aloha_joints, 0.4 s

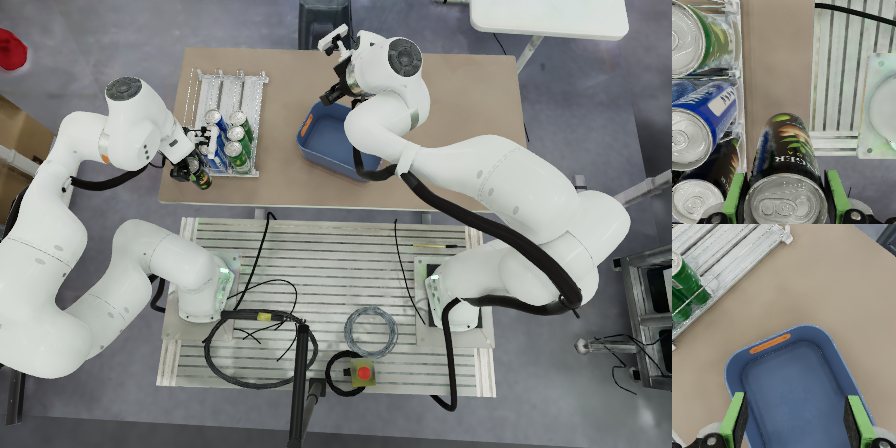R joints 22 -18 20 -129 12 145 -8, 431 -5 297, 40 38 -83, 69 -73 0, 66. L joints -22 -60 16 -160 11 101 73, 253 390 172, -3 -4 -100, -100 -4 3, 53. Camera -194 -26 1155, 29 1 -96, 3 -100 0
[-0.382, -1.039, 0.286, -2.793, 0.196, 1.759, 1.275, 0.64, 0.380, -0.316, 0.344, -2.246, 0.209, 2.524, -0.138, 0.79]

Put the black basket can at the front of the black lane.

[-0.348, -1.072, 0.322, -2.824, 0.266, 1.786, 1.325, 0.15, 0.374, -0.309, 0.346, -2.234, 0.198, 2.505, -0.130, 0.80]
